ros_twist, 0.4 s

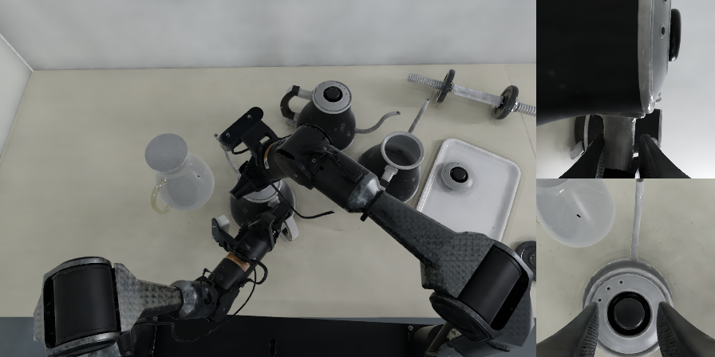R 297 50 243, 31 34 -89, 73 -68 -1, 40. L 239 4 153, 81 -54 -25, 17 -20 97, 23. Camera 4 -2 869, 40 4 -92, 3 -100 -3

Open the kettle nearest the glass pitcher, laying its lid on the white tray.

right_twist: {linear: {x: -0.006, y: -0.007, z: -0.001}, angular: {x: 0.00, y: 0.00, z: 0.00}}
right_gripper: {position: 0.041}
left_twist: {linear: {x: 0.000, y: 0.000, z: 0.000}, angular: {x: 0.00, y: 0.00, z: 0.00}}
left_gripper: {position: 0.000}
